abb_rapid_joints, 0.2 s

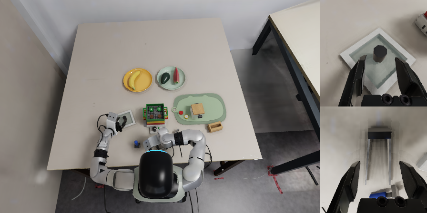R joints -74 -25 81 -20 1 74 72, 223 -23 35, 1 -2 -100, 92 39 0, 57. L joints -13 54 -10 8 -43 27 -22, 367 224 47, 79 -35 -50, -41 -91 0, 41. Camera -99 -18 1095, 47 1 -88, 1 -100 -1
T_ROB_R: MoveAbsJ [-74.0,-25.5,80.8,-19.9,0.9,74.5,71.9], vmax, fine, tool0;
T_ROB_R: g_MoveTo 57.0;
T_ROB_L: MoveAbsJ [-13.4,54.1,-10.0,7.5,-43.0,27.1,-21.7], vmax, fine, tool0;
T_ROB_L: g_MoveTo 41.3;

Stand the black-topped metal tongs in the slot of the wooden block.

T_ROB_R: MoveAbsJ [-71.3,-25.1,82.9,-17.6,-0.3,71.2,69.5], vmax, fine, tool0;
T_ROB_R: g_MoveTo 56.1;
T_ROB_L: g_MoveTo 42.4;
